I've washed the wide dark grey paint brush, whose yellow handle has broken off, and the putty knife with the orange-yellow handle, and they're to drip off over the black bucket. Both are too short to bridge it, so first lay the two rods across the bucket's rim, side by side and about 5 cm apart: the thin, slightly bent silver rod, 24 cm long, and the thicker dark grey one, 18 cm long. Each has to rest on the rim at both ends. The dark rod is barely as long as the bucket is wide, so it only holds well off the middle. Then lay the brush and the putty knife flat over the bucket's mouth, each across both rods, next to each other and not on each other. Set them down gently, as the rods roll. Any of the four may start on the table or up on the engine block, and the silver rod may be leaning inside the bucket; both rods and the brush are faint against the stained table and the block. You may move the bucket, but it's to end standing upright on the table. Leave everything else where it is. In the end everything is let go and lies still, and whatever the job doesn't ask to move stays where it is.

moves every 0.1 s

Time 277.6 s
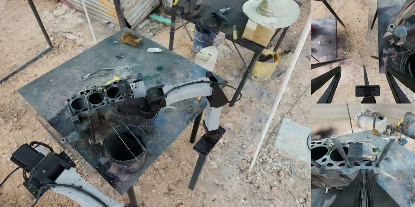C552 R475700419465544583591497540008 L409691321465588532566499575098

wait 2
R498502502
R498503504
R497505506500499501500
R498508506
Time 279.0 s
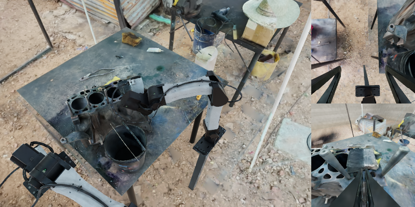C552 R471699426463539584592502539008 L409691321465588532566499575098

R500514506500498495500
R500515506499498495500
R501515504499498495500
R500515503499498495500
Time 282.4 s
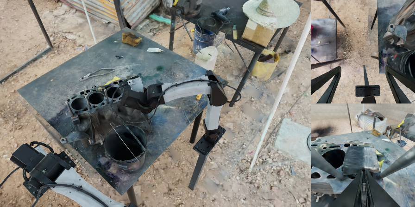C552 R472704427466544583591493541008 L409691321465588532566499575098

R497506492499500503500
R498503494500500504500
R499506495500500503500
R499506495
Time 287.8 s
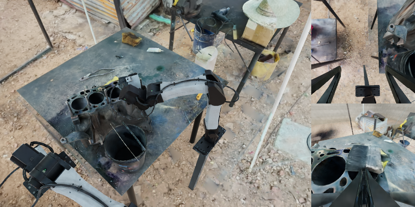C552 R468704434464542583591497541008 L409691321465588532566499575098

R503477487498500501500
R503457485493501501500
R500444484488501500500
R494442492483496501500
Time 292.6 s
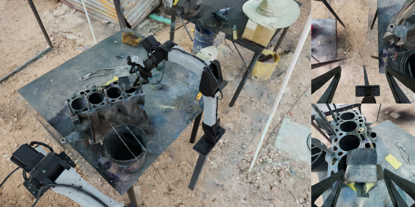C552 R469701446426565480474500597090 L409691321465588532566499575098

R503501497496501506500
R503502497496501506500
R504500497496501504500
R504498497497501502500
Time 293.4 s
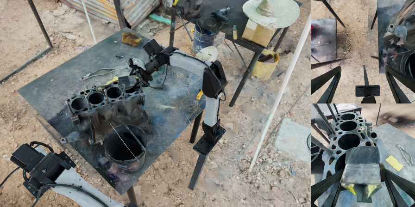C552 R469705446423560480474499597090 L409691321465588532566499575098

R503498499
R503498499
R503498499
R503498499
R502498499
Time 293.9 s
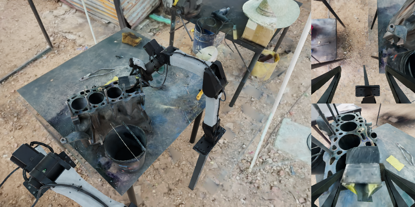C552 R470705446422560479475501597090 L409691321465588532566499575098

R502499499
R502499499
hold
hold
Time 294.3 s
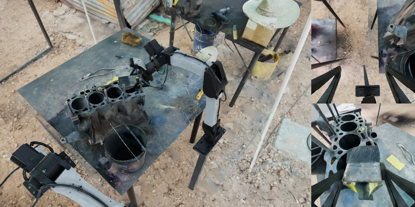C552 R470704445422560479475502597090 L409691321465588532566499575098

hold
hold
R500499500500500500460
R500499500500500500460
R499500501500500500460
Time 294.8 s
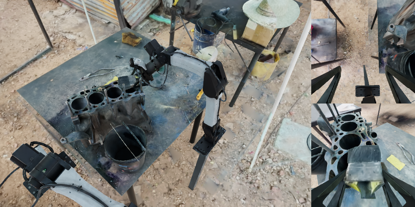C552 R470704445423560479475502597074 L409691321465588532566499575098

R499499501501500500460
R499499501501500500460
R501488502
R503476504
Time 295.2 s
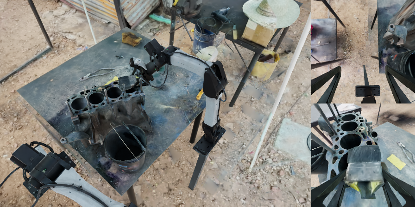C552 R472704444424561478476504597074 L409691321465588532566499575098

R505453509506502505490
R503434516513505512490
R506425512518507516490
R511420505521508518490
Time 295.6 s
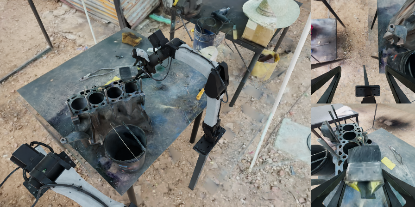C552 R474689447418556487480494598074 L409691321465588532566499575098

R511423490521507519490
R511432478519505518490
R509457458514500512490
R506482443509494506490
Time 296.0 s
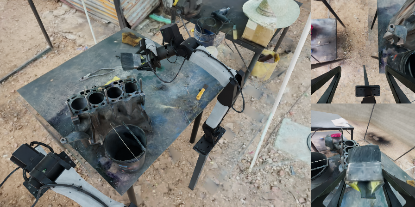C552 R478667437408540497484471594074 L409691321465588532566499575098

R499504437505490501490
R495514436504487499490
R492525437501486495490
R490531438500485493490
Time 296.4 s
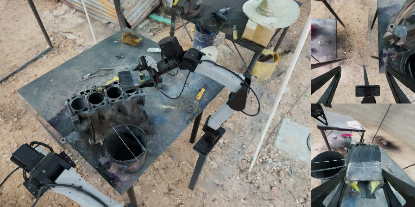C552 R478672413411542481466470589074 L409691321465588532566499575098

R487539443497486489490
R485546447494487486490
R482553452493489482490
R478564455493490477490
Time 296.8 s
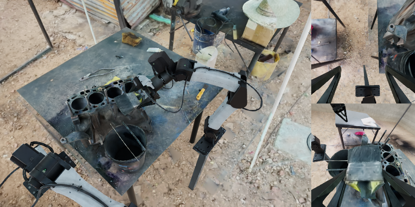C552 R475685393423552463447481583074 L409691321465588532566499575098

R478569461495492476490
R480567466497494477490
R484558475499497482490
R487552481500498486490
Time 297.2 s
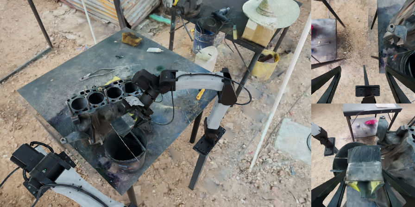C552 R471704382441566454438499578074 L409691321465588532566499575098

R491541490501500492490
R492533495501500496490
R494523498
R495516498
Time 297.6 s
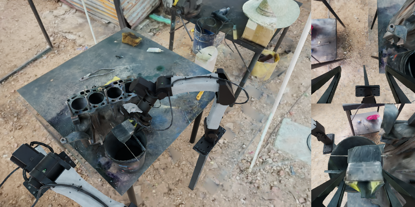C552 R470712381444569454437501578074 L409691321465588532566499575098

R494511498
R494510498
R494510498
R494510498
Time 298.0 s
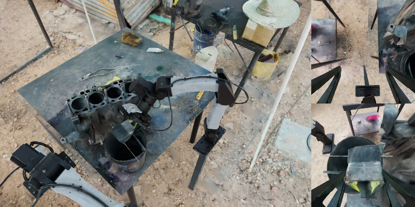C552 R470712381444569454437501578074 L409691321465588532566499575098

R496509498
R498506499
R498502500
hold
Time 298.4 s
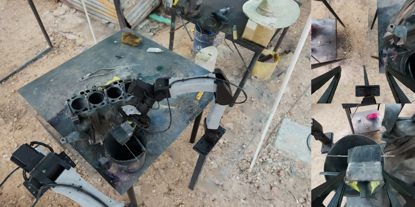C552 R469714381445570454437501578074 L409691321465588532566499575098

hold
hold
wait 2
R501502501
R501504503
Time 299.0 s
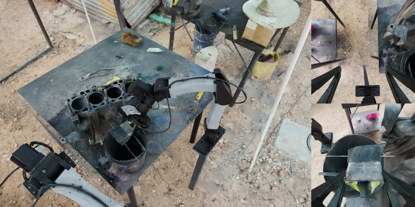C552 R469715381444570455438501578074 L409691321465588532566499575098

R502505503
R502505503
R501505502
R501506501
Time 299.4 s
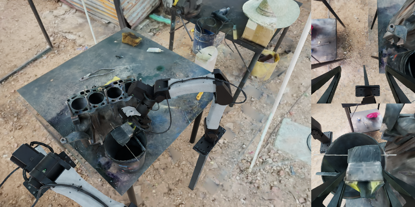C552 R469717381445570454438501578074 L409691321465588532566499575098

R502506501
R502507502
R502507502
R503509502
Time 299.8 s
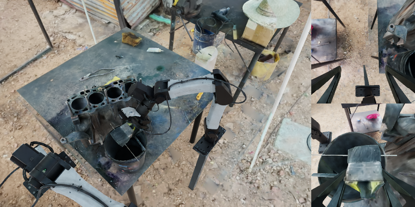C552 R468718380443569454437500578074 L409691321465588532566499575098

R500500500500500500490
R500500500
hold
hold
R500500502500500500515
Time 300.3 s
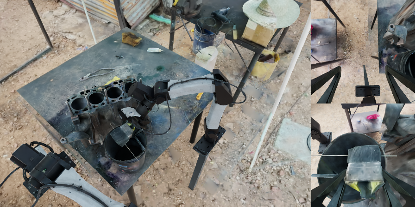C552 R468718380443568454437500578074 L409691321465588532566499575098

R500500502500501500515
R500500502500500500514
hold
hold
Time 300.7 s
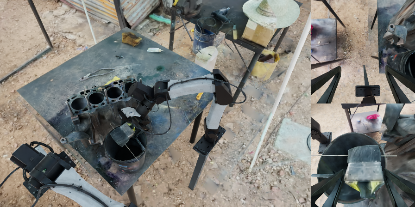C552 R468718380443568454437500578088 L409691321465588532566499575098

hold
R500491500
R500481500
R500465501500501501500
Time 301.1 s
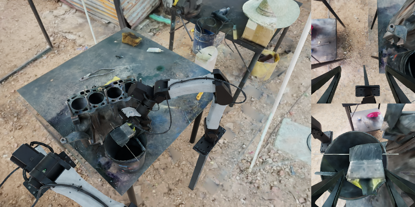C552 R469717380446570454437503578088 L409691321465588532566499575098

R498453503
R508450515501508500500
R519454527501514497500
R533466543501524493493
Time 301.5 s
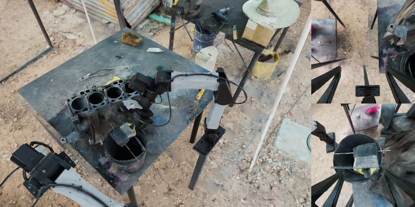C552 R474708385450576458444509582087 L409691321465588532566499575098

R543470554501531493493
R549477558501536493489
R551488558501538492493
R551502555500540490489
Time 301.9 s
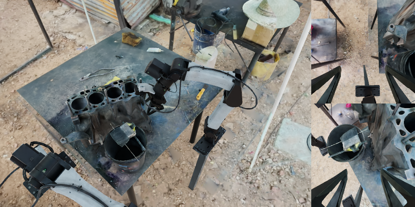C552 R490702403447581477478512597074 L409691321465588532566499575098

R552514553499540487492
R550517551499541488489
R549517549499541489493
R549516547499541490489
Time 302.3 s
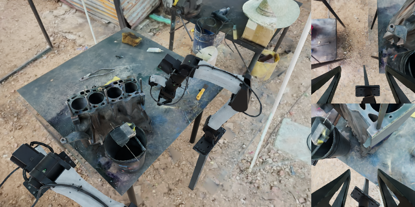C552 R506708419454589497522515597060 L409691321465588532566499575098

R549516545498542491492
R548517543499542492500
R548518542499542492500
R548519540499542492500
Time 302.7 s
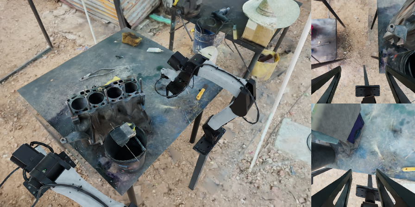C552 R519714433465593512562514577054 L409691321465588532566499575098

R549519540499542492500
R549520539499542493500
R548519539500542493500
R547521540501542493500
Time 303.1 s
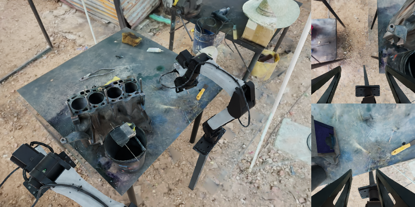C552 R534721446479595522590510543054 L409691321465588532566499575098

R547524540500542493500
R550528540500542493500
R552530539500542493500
R553534539501542494500
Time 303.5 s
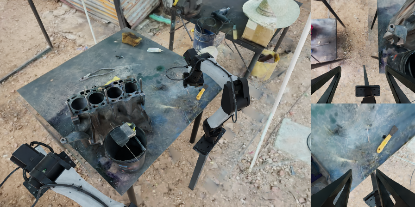C552 R548730461496596527600505500054 L409691321465588532566499575098

R554538539502542494500
R552544534502539494500
R549547529502536494500
R539546519501528495500
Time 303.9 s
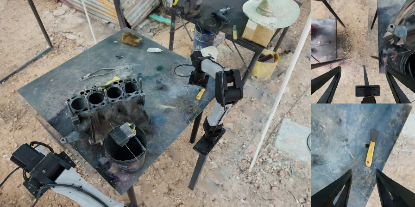C552 R562745474510596528593502462054 L409691321465588532566499575098

R530543512501521496500
R519534504501513497500
R513527499500508497500
R509516497500505497500
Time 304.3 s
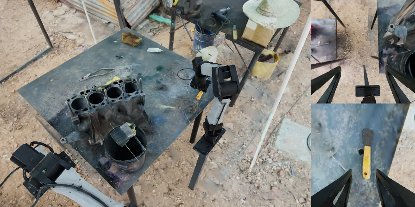C552 R566756477514595527587501451054 L409691321465588532566499575098

R508508497500503497500
R508503498500503497500
R507501499500502497500
R507501499501502497500
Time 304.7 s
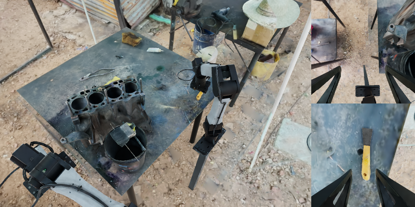C552 R567757476515595527587501451054 L409691321465588532566499575098

R507501499501502498500
R506501499
R504500499
hold
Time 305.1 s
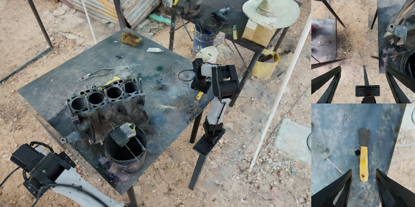C552 R568757476517595526586499449054 L409691321465588532566499575098

hold
hold
R500498501
hold
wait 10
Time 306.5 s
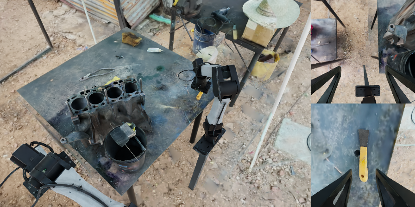C552 R569757476517595527586499449054 L409691321465588532566499575098

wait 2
R499505501500501500500
R500509502
R500510500
R501514497497502499500
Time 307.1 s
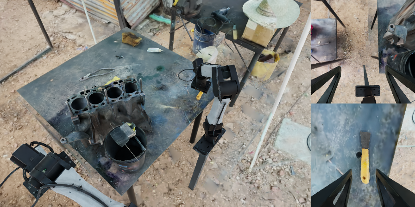C552 R568757478516594530586501449054 L409691321465588532566499575098

R501516497497502499500
R501518496496502499500
R501520495495502499500
R501520495496501499500
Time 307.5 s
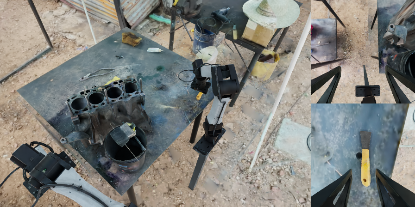C552 R568759478516594530585502448054 L409691321465588532566499575098

R501520495496501499500
R501518494496501499500
R501515494495501499500
R501512494496501499500
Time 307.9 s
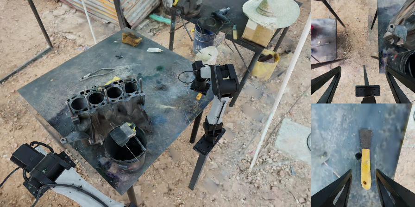C552 R568762478516594530585502448054 L409691321465588532566499575098

R501511495496501499500
R501511495496501499500
R501511495496501499500
R501509496497500499500
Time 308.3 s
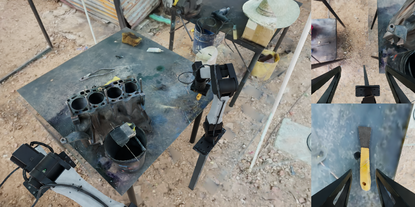C552 R568763477517595528585501447054 L409691321465588532566499575098

R501505497
R500502499
hold
hold
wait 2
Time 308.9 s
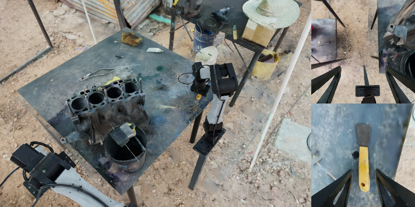C552 R569764477517595527585500447054 L409691321465588532566499575098

R500500500500500500460
R500500500500500500460
R500500500500500500467
R500500500500500500478
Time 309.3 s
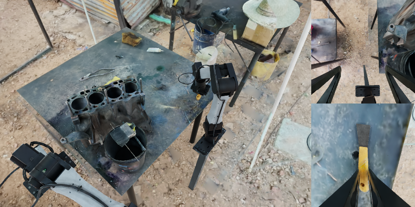C552 R569764477517595527585499447022 L409691321465588532566499575098

R500500500500500500479
R500500500500500500479
R499488500
R499476499
R492457492500494499490
R483438489502488500490
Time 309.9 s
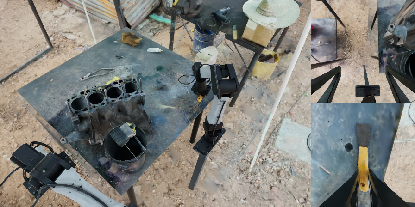C552 R569761469519597518586492449022 L409691321465588532566499575098

R470426487506479501490
R463424485508472502490
R459434474507466502490
R457441468506463503490
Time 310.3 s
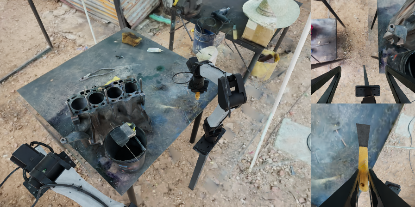C552 R559742459515596523596491475022 L409691321465588532566499575098

R457448466505460504490
R457451466504460505490
R458455465504459506490
R458458464503459506490
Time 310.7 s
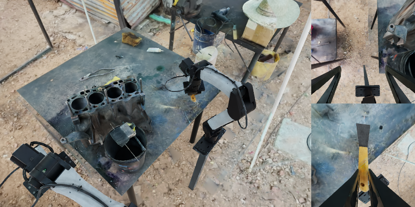C552 R547731446504596526598491517022 L409691321465588532566499575098

R459460463503459507490
R460462462502459507490
R461463461501459507490
R462464460501459507490
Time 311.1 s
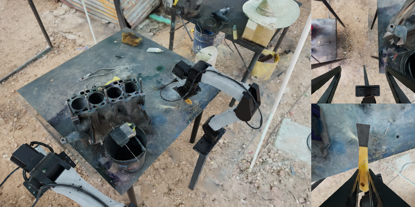C552 R536723433492597524582493557022 L409691321465588532566499575098

R462464458500460507490
R463465456499460507490
R462466455498460506490
R461469454497460504490
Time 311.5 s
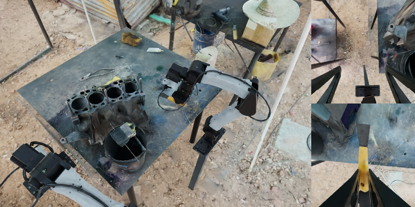C552 R525715420481597518552495585022 L409691321465588532566499575098

R458469450496459503490
R456468446496459504490
R454469443496460504490
R454469440496461503490
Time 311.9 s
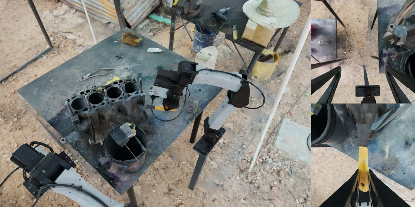C552 R510708404477597506511496599022 L409691321465588532566499575098

R453472439496463502490
R452475438496465502490
R453482437497467501490
R454487437497468501490
